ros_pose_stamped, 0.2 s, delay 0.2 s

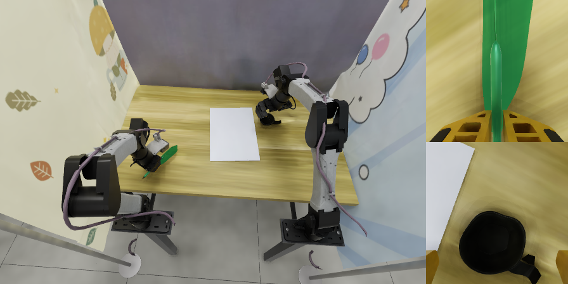R 507 -182 68, 27 14 -95, 46 -89 0, 93. L 210 300 38, 15 -10 -98, -51 -86 2, 7. Camera -192 41 831, 56 3 -83, 6 -100 1
right_pose: {position: {x: 0.5068, y: -0.1817, z: 0.0679}, orientation: {x: -0.960, y: -0.237, z: -0.148, w: 0.035}}
right_gripper: {position: 0.0932}
left_pose: {position: {x: 0.2095, y: 0.3000, z: 0.0382}, orientation: {x: 0.961, y: -0.262, z: 0.084, w: 0.031}}
left_gripper: {position: 0.0069}

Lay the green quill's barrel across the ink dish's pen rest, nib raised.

right_gripper: {position: 0.0940}
left_pose: {position: {x: 0.2202, y: 0.2069, z: 0.0606}, orientation: {x: 0.886, y: -0.451, z: 0.097, w: 0.045}}
left_gripper: {position: 0.0019}
